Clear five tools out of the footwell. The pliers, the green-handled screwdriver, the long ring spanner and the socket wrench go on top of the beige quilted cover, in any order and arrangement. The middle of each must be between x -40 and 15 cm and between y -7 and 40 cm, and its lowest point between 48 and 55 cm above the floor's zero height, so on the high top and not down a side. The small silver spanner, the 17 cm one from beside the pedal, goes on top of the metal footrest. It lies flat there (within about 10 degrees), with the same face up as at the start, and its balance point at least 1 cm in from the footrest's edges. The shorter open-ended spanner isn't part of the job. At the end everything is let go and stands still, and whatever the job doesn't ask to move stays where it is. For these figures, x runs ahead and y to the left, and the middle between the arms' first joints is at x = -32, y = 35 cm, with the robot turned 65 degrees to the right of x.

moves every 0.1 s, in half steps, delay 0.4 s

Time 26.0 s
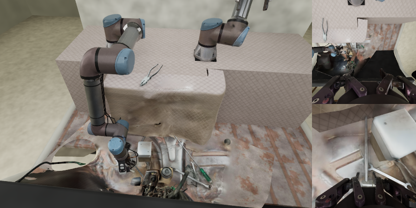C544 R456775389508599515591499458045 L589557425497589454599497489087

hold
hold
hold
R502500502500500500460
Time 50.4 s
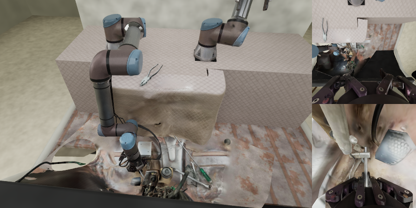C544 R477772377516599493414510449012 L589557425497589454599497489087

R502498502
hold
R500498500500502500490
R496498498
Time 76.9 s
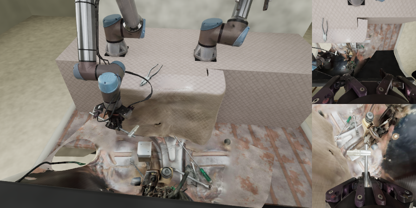C544 R453684395498600502450501414012 L589557425497589454599497489087

R525372566500454500490
R528374574500452500490
R530372582500450500490
R533364596502444498490
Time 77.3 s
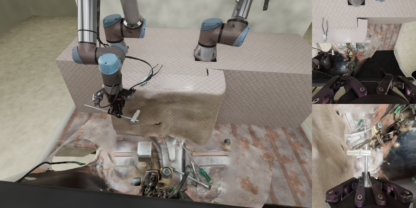C544 R455670401498600502464501407012 L589557425497589454599497489087

R538358609502438498490
R531390588502452498490
R533394594502450498490
R536396600502448498490
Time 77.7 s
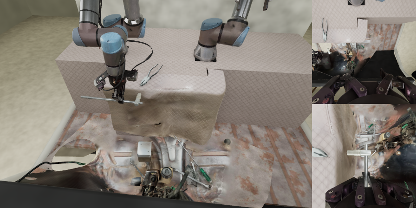C544 R459651411498600501487501401012 L589557425497589454599497489087

R541392615502442498490
R544390627504436498490
R534416602502450498490
R523444572502464498490
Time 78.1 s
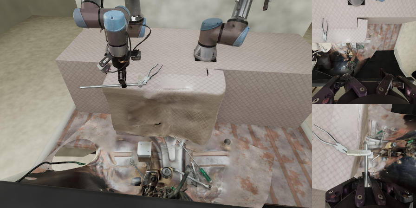C544 R463636422498600502510502400012 L589557425497589454599497489087

R513468543502480500490
R508484521500490500490
R505492512
R502496506
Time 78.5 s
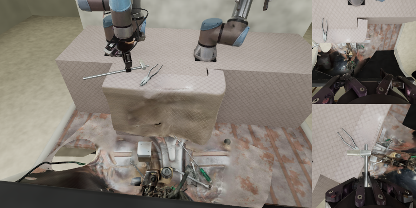C544 R468624435498600502533503406012 L589557425497589454599497489087

hold
hold
hold
hold
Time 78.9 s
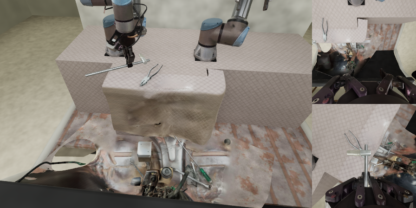C544 R469621439498600503539503408012 L589557425497589454599497489087

hold
R507510510500496500490
R525536542500482500490
R549570591498464500490
R569606645498444500490
R579636695496428502490
R562612664498440502490
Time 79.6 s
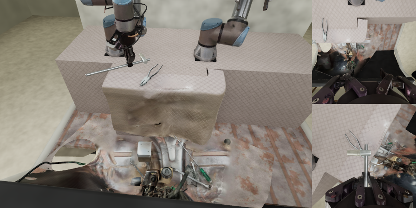C544 R469621440498600503540503408012 L589557425497589454599497488087

R554620686496434502490
R539618694498432502490
R528614692498434502490
R516594663498444502490
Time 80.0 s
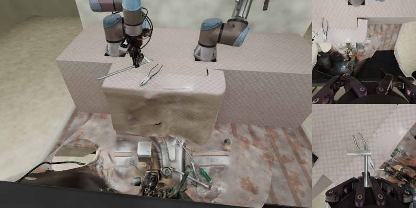C544 R477632455498600501557502418012 L589557425497589454599497488087

R508566614498462500490
R503538568498476500490
R501520536498488500490
R499510516
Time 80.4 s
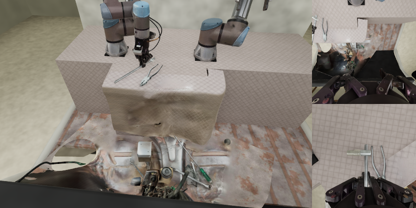C544 R482646477497600500577502436012 L589557425497589454599497488087

R501504508
hold
hold
hold
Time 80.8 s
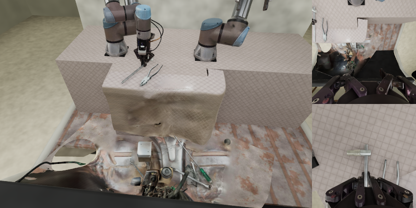C544 R483652488496600499584502447012 L589557425497589454599497488087

hold
hold
hold
R500498498500500500514
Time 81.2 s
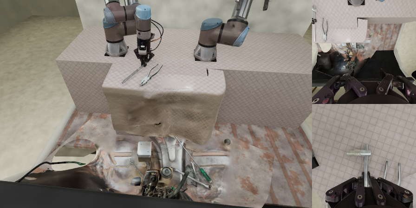C544 R483653489496600498585502447012 L589557425497589454599497488087

R500496498500500500511
R499478480500504500511
R499460464500506498511
R497434436500516498510
R498414414502526496500
R496404396502538494500
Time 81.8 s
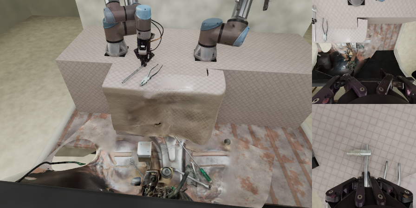C544 R483653489496600498585502447013 L589557425497589454599497488087

R496400386501548492500
R496410388499554492500
R494420396499556492500
R496444424500544494500
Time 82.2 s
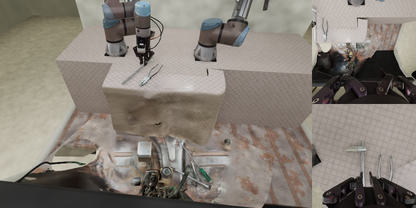C544 R483646482497600498582501443023 L589557425497589454599497488087

R496464450500530496500
R498482472500516496500
R499492488502508498500
R500498494
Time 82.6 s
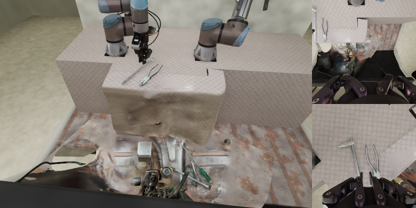C544 R483635469500600498568499427024 L589557425497589454599497488087

hold
hold
hold
hold
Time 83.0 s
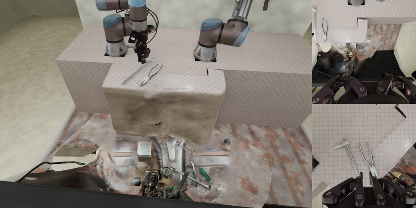C544 R482631464501600498561498421024 L589557425497589454599497488087

hold
hold
R502500496498502500500
R503502482498506500500
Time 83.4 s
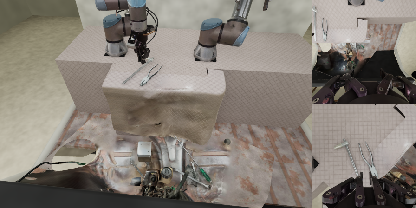C544 R482631464502600499560498420024 L589557425497589454599497488087

R505506460498512500500
R509510429498520498500
R513518399498528498500
R514528367498538496500
R516544338498546494500
R516562314496554494500
R515586294495560492500
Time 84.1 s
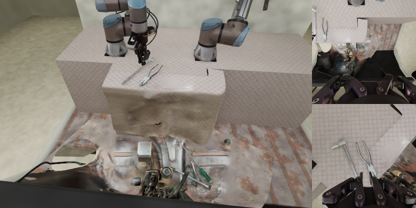C544 R483632460502600498556498417024 L589557425497589454599497489087

R514612278495566492500
R509640269497570490500
R505616323497554492500
R501640323497556492500
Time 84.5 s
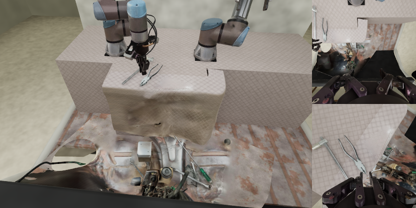C544 R484636445503600497544496410024 L589557425497589454599497489087

R497666324497560492500
R492702316497568490500
R493668354499554492500
R488694361499558490500
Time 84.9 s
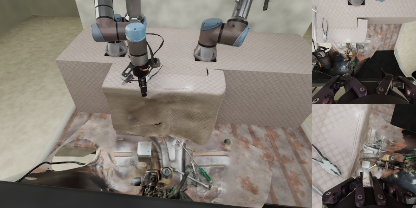C544 R486649418505600495518494402024 L589557425497589454599497489087

R484718371499560490500
R487678401499548492500
R483706405499554492500
R478728415499556490500
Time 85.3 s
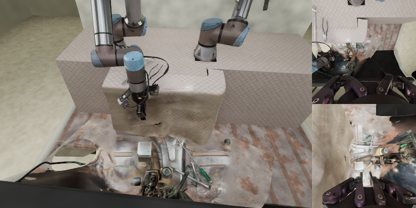C544 R485671395507599492490493401024 L589557425497589454599497489087

R474758426499562488500
R478708447499550490500
R477718462499550490500
R476718478499550490500
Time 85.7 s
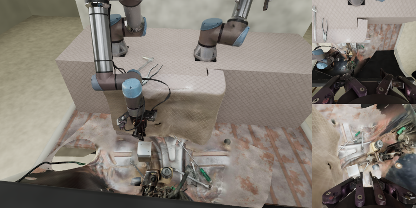C544 R484694382509599490468494406024 L589557425497589454599497489087

R475728490499550490500
R476728502499550490500
R477712512501546490500
R479686520501540492500
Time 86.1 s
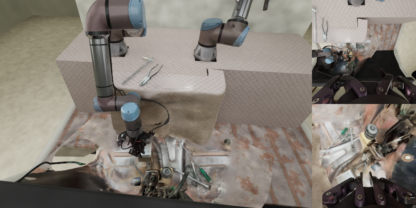C544 R481722374511599488447495415024 L589557425497589454599497489087

R484650521501534492500
R489608519500524494500
R493570515500516496500
R497540508500508498500
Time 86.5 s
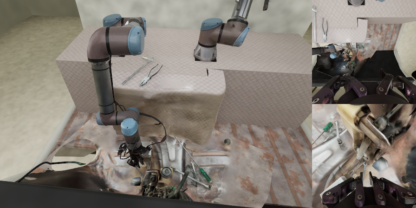C544 R478749374512598485431498428024 L589557425497589454599497489087

R498520504
R498510502
R500504500
hold
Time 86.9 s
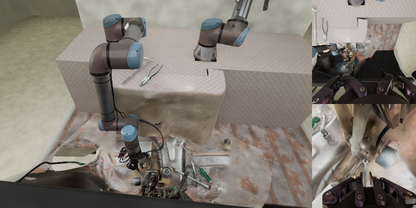C544 R477763376513598484423500436024 L589557425497589454599497489087

hold
hold
hold
R500508500
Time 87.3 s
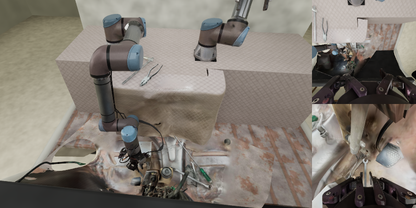C544 R476765376513598484422500437024 L589557425497589454599497489087

R502516500
R502522500
R502524498
R502524498
R502524498
R502522500
R504520500
R504518500
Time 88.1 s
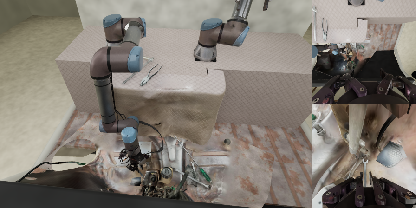C544 R476768376513598484422500437024 L589557425497589454599497489087

R502514500
R502514500
R502512502
R502512502
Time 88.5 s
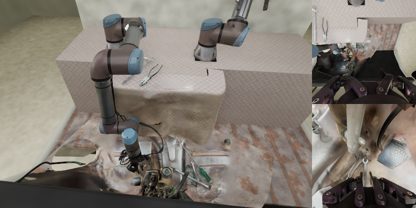C544 R477770376513598484422500437024 L589557425497589454599497489087

R502512502
R502510500
R502510500
R502510500
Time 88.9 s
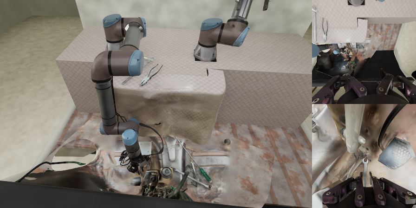C544 R477772376513598484422500437024 L589557425497589454599497489087

R502510500
R502508500
R502508502
R502508502
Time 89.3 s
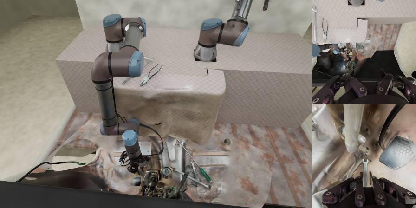C544 R477773376513598484422500437024 L589557425497589454599497489087

R502506502
R500508502
R500508500
R500508500
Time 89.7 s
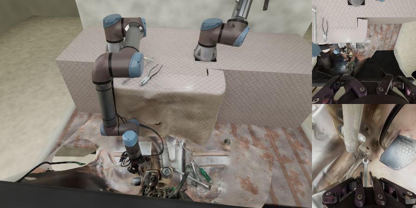C544 R477774375513598484422500437024 L589557425497589454599497489087

R500506500
R500504500
R500504502
R500502502
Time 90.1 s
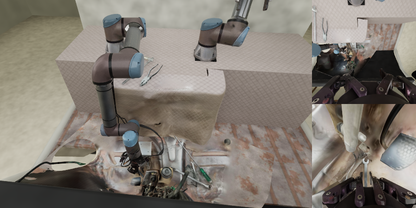C544 R477775376513598484422500437024 L589557425497589454599497489087

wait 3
R502500500500500500476
R502500500500500500476
R502500500500500500476
hold
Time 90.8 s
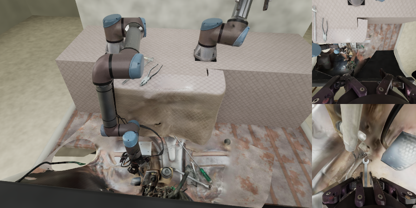C544 R477776376513598484422500437024 L589557425497589454599497489087

R500500500500500500485
R500500500500500500488
R500500500500500500488
R500500500500500500488
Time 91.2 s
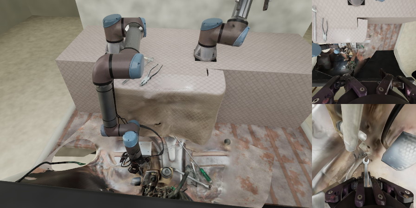C544 R477776376513598484422500437013 L589557425497589454599497489087

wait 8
R492474503502492500490
R484448505502482500490
R485428513504466500490
R487414517506452500490
R496416526506442500490
R502418530508436499490
R511420533506434500490
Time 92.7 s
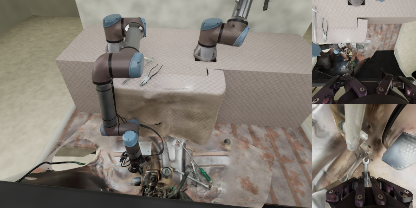C544 R477774376513598485424500435011 L589557425497589454599497489087

R516422533506432500490
R523426534506432498490
R529428536506432498490
R533432540506432498490
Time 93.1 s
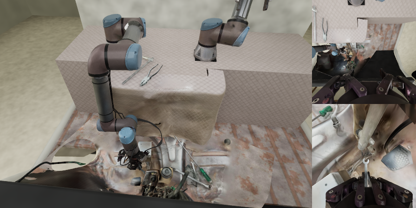C544 R476764379516598491441503419011 L589557425497589454599497489087

R535436541504430498490
R537440545504430498490
R538444547504430498490
R536448549504430498490
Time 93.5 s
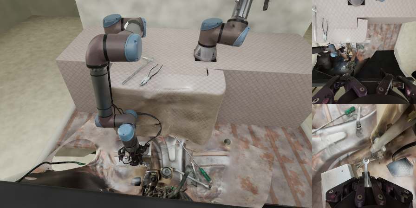C544 R478756384518598499466505406011 L589557425497589454599497489087

R532452552504432498490
R523464538502448498490
R514474525502464500490
R509484513500480500490
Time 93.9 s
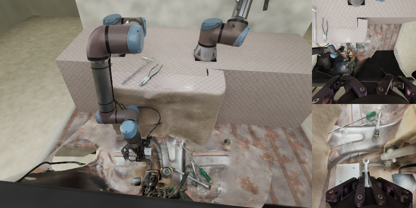C544 R482750388518598505491507401011 L589557425497589454599497489087

R504490506500490500490
R502494502
R500494500
R500496500
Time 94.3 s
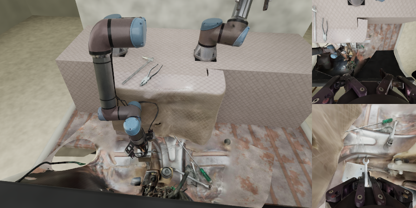C544 R486745394516598512517509402011 L589557425497589454599497489087

hold
hold
hold
hold
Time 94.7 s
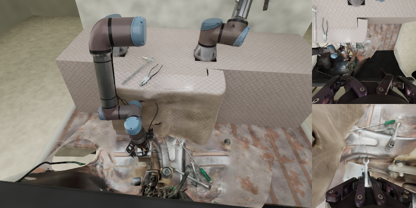C544 R486744395516598512521509403011 L589557425497589454599497489087

hold
R500506504500494500490
R503518520502478500490
R507532542502456502490
R511548561504438502490
R511552571504430500490
R509546564504436500490
R506534548504454500490
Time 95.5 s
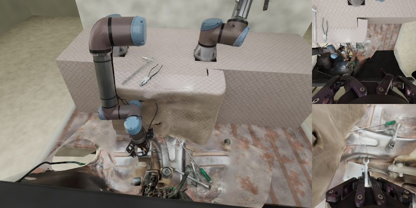C544 R486744395516598512524508403011 L589557425497589454599497489087

R502524532502472500490
R501514520502484500490
R501510512502492500490
R501506508
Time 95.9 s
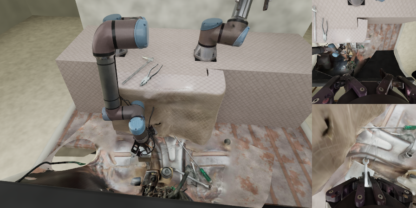C544 R488749402512598517548509413011 L589557425497589454599497489087

R500506506
R500504504
hold
hold
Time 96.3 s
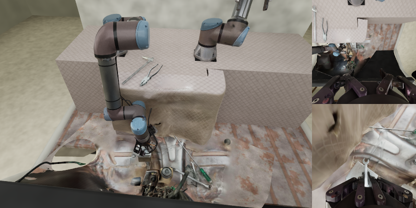C544 R488751405510598518555510417011 L589557425497589454599497489087

hold
hold
hold
R500496500500502500538
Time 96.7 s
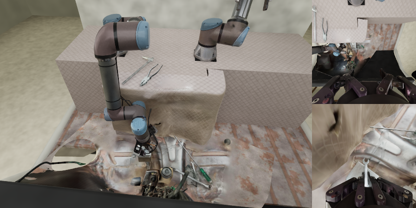C544 R488751405510598519556510418011 L589557425497589454599497489087

R500494500500502500538
R496472494500500500538
R493452490500500500538
R482420479500500500533
R472396472500500500518
R459382465
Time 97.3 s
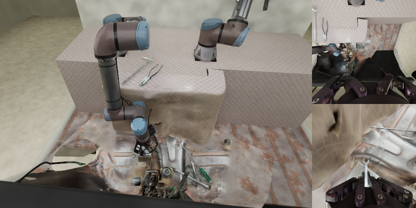C544 R488751405510598519556511418014 L589557425497589454599497489087

R449374460
R457402467
R468432476
R481460487
